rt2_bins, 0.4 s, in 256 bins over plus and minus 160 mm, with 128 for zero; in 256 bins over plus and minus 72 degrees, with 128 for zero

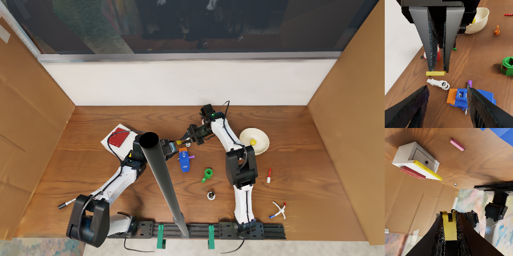R 371 18 202, -17 84 -51, -84 -39 -36, 17. L 338 58 201, 51 -75 -42, -85 -39 -35, 43. Camera -91 -44 1017, 55 2 -83, 1 -100 -1

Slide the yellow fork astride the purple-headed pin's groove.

0 128 128 128 128 128 128 255 132 122 124 128 128 128 145
